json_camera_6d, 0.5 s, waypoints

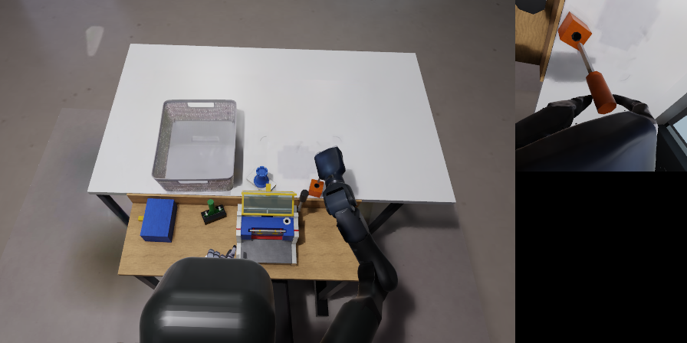R 220 -23 1088, 19 3 98, -42 -90 11, 24, tips -18 97 165, -19 139 179, -22 93 113, -40 97 114, -58 100 109. L -79 247 1071, 38 -62 69, 41 -56 -73, 26, tips -11 110 156, -12 160 164, 3 107 105, 22 112 108, 41 115 108. Camera 1141, 2 -48 -88
{"right": {"position": [0.220, -0.023, 1.088], "rotation": [-0.888, 0.433, 0.156, -0.420, -0.901, 0.113], "gripper": 0.024, "thumb": [-0.018, 0.097, 0.165], "index": [-0.019, 0.139, 0.179], "middle": [-0.022, 0.093, 0.113], "ring": [-0.040, 0.097, 0.114], "little": [-0.058, 0.100, 0.109]}, "left": {"position": [-0.079, 0.247, 1.071], "rotation": [-0.833, -0.552, -0.043, 0.405, -0.556, -0.726], "gripper": 0.026, "thumb": [-0.011, 0.110, 0.156], "index": [-0.012, 0.160, 0.164], "middle": [0.003, 0.107, 0.105], "ring": [0.022, 0.112, 0.108], "little": [0.041, 0.115, 0.108]}}

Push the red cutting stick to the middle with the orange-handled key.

{"right": {"position": [0.220, -0.015, 1.102], "rotation": [-0.892, 0.425, 0.154, -0.410, -0.904, 0.120], "gripper": 0.000, "thumb": [-0.018, 0.096, 0.166], "index": [-0.019, 0.139, 0.179], "middle": [-0.022, 0.093, 0.113], "ring": [-0.040, 0.097, 0.114], "little": [-0.058, 0.100, 0.109]}, "left": {"position": [-0.078, 0.246, 1.070], "rotation": [-0.832, -0.554, -0.042, 0.407, -0.556, -0.724], "gripper": 0.031, "thumb": [-0.011, 0.111, 0.155], "index": [-0.012, 0.159, 0.164], "middle": [0.003, 0.107, 0.105], "ring": [0.022, 0.112, 0.108], "little": [0.041, 0.115, 0.108]}}
